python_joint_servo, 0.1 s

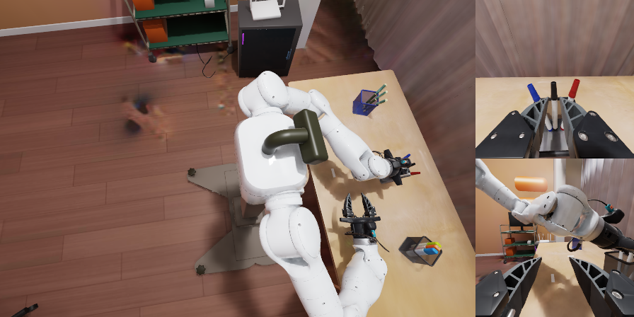R joints -49 -28 8 -84 70 -38 57, 354 -97 140, 11 99 2, 99 -11 0, 49. L joints 41 -77 -16 -77 -72 9 64, 608 2 118, 90 6 -44, 5 -100 -4, 21. Camera -130 -199 1060, 4 33 -94, 99 -13 0
right.servo_j([-0.857, -0.487, 0.140, -1.460, 1.214, -0.658, 0.996])
right.gripper.move(0.049)
left.servo_j([0.716, -1.346, -0.271, -1.337, -1.258, 0.157, 1.116])
left.gripper.move(0.021)

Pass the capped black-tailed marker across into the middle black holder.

right.gripper.move(0.050)
left.servo_j([0.742, -1.305, -0.272, -1.474, -1.264, 0.172, 1.202])
left.gripper.move(0.050)
